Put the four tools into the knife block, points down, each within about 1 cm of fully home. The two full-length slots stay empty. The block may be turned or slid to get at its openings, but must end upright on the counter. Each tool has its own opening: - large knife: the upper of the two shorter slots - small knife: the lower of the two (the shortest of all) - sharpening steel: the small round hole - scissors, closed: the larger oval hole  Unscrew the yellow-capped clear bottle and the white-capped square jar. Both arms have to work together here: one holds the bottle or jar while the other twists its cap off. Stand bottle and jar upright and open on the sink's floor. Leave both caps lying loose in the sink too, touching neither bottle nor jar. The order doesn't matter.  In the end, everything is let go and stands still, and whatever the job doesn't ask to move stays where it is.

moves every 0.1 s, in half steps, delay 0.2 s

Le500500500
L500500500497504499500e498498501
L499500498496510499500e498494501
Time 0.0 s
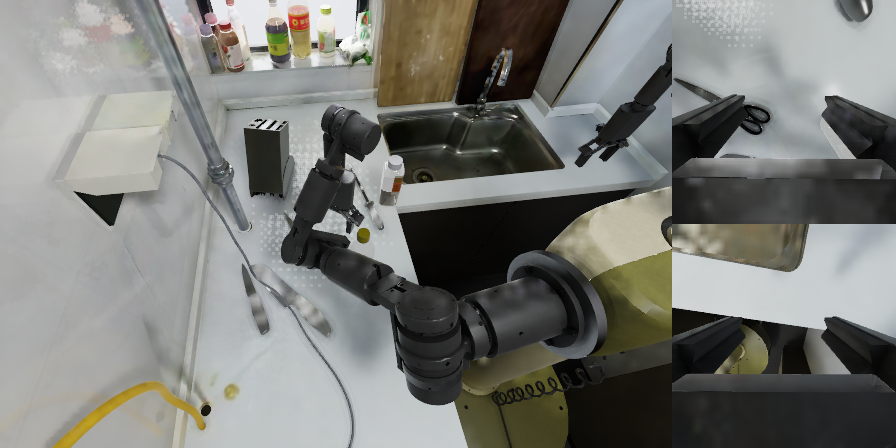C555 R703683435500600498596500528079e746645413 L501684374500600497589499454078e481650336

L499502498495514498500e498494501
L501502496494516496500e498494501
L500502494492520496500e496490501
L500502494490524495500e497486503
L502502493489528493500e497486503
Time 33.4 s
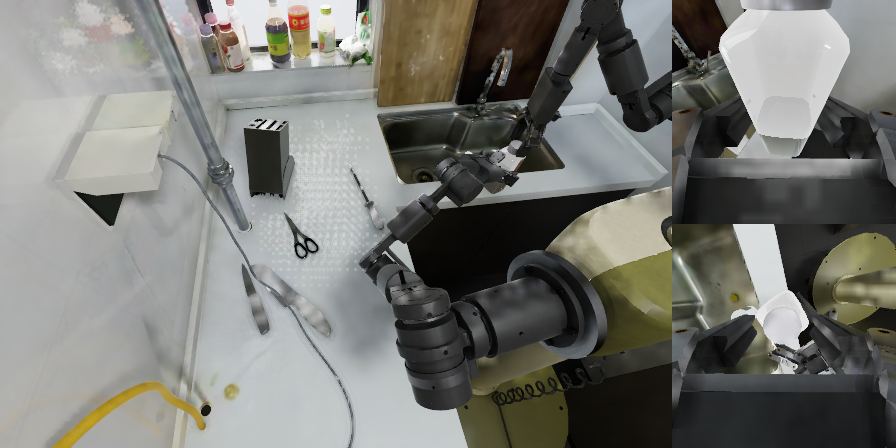C555 R630657424500600499489499401060e680614407 L632677425575546548554500416059e525677343

hold
R500500500500502500460
R500500500500502500460
R500500500500500500460
R500500500500500500464
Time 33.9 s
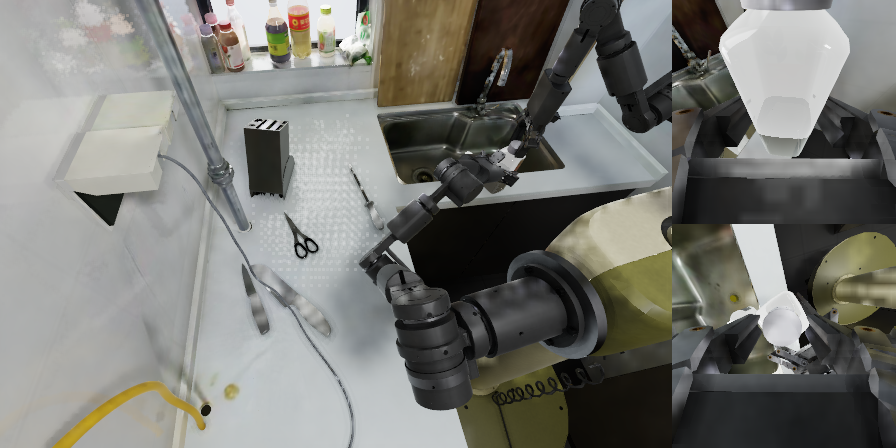C555 R630657424500600499488499401043e680615407 L632677425575546548554500416059e525677343

R500500500500500500464
R500500500500500500464
R500498500500454500490
R500496500500408500490
R500496500500400500490
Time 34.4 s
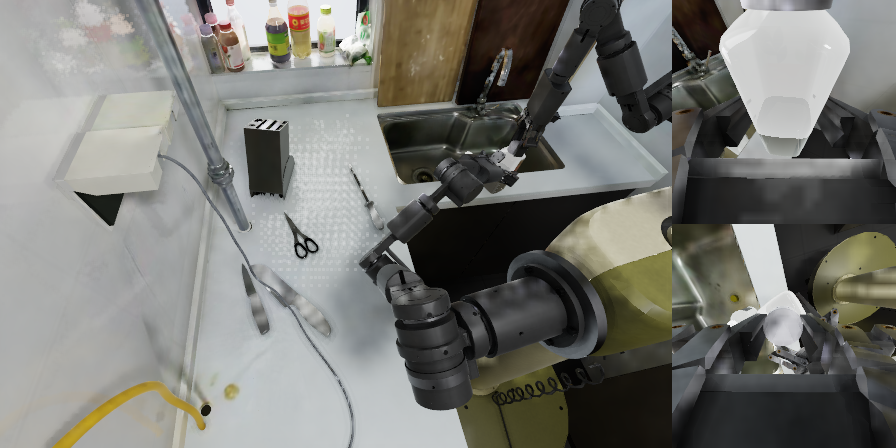C555 R630657424500600499496499400036e680615407 L632677425575546548554500416059e525677343

R500496500500402500490
R500496500500400500490
R500496500500400500490
R501494502501402502490e518478504
R500494500501400502490e518478504
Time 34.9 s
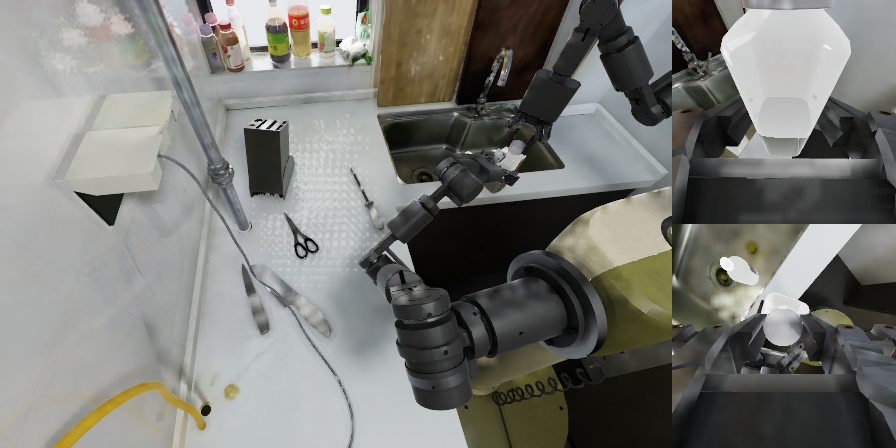C555 R630656424501600499581499441036e683611408 L632677425575546548554500416058e525677343

R502496499500400500490
R500496500500400500490
R500496500500400500490
R501496502500400500490
R500496500500400500490
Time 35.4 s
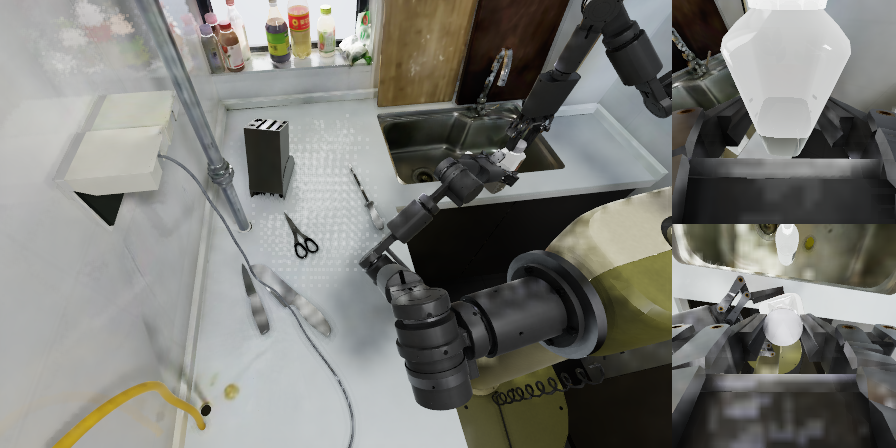C555 R630655424500600499593501536036e686606409 L632677425575546548554500416058e525677343

R500496500500400500490
R500484500500446500490
R500470500500494500490
R502466499
R500468500
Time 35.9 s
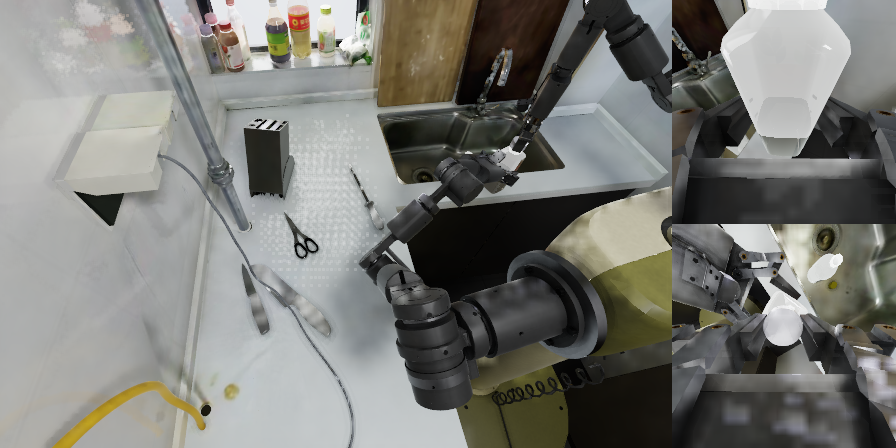C555 R630652424500600499545501589036e687602408 L632677425575546548554500416058e525677343

R500482500
R500496500
hold
hold
R514498529504504505490
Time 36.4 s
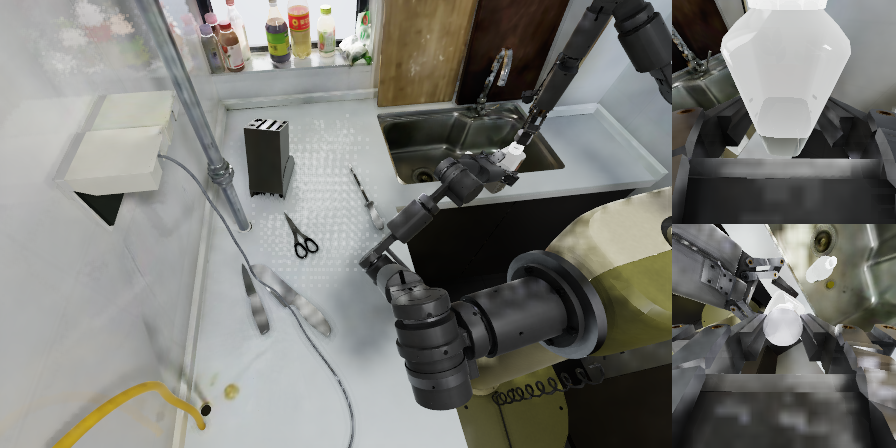C555 R630647424500600499546501589036e687598407 L632677425575546548554500416058e525677343

R526496559505508509490
R535510577505512509490
R538526586507514508490
R535550583506514506490
R529566572504512505490
R526576565504510505490
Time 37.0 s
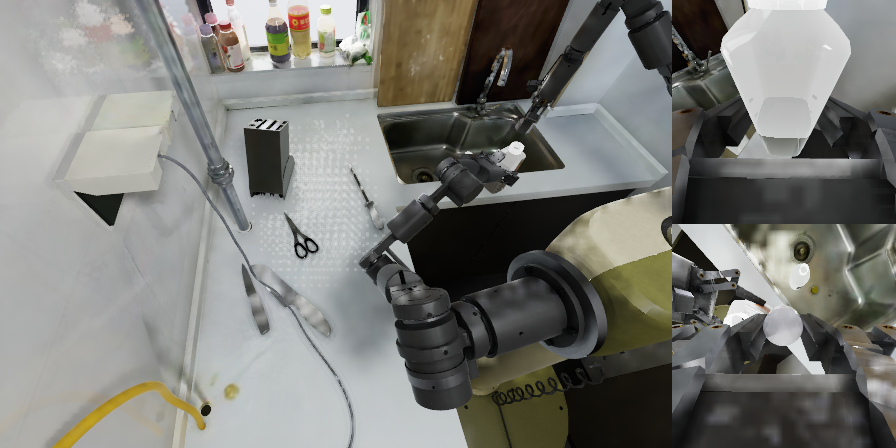C555 R637651441493600504553500584036e696601412 L632677425575546548554500416058e525677343

R525582559505508502490
R523586554505508502490
R521588550505508502490
R523590547504508501490
R519592544505506502490
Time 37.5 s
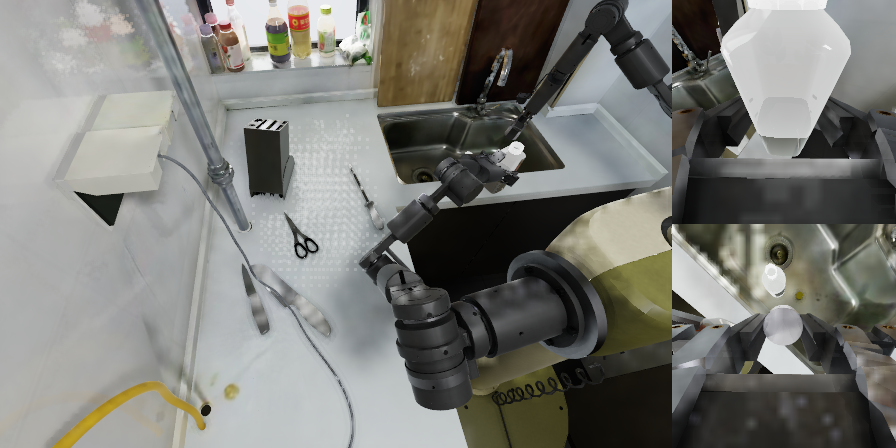C555 R643672458490599510560498580036e706615417 L632677425575546548554500416058e525677343

R519592542507506502490
R521592542507508502490
R521594537507506502490
R521596537507506502490
R522596535508506504490
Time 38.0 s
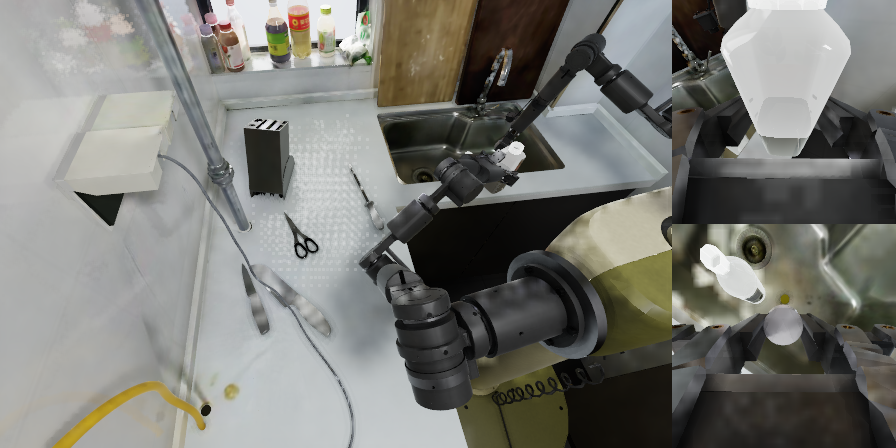C555 R648697470489598516565495575036e714630418 L632677425575546548554500416058e525677343

R524594534508506504490
R524596534510506503490
R523596530510506503490e521562482
R524596526510506503490e519562481
R520592523510506503490
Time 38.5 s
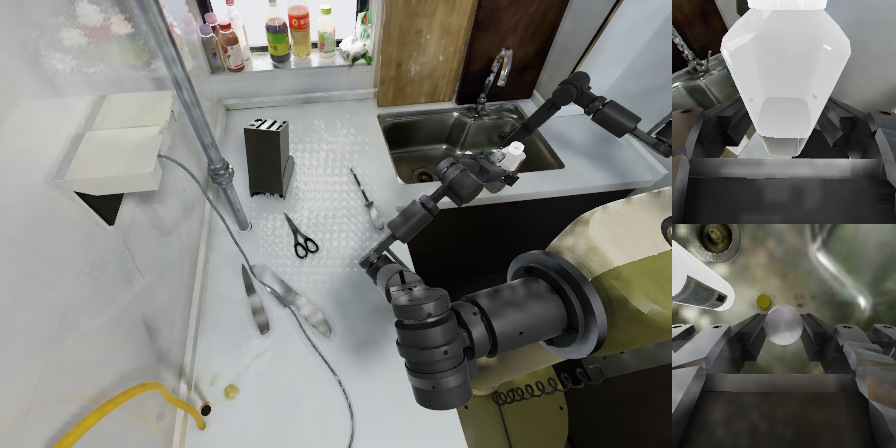C555 R654722479487596525570491571036e721645416 L632677425575546548554500416058e525677343

R513578514505504502490
R504564505
R499554498
R499548498
R500526500
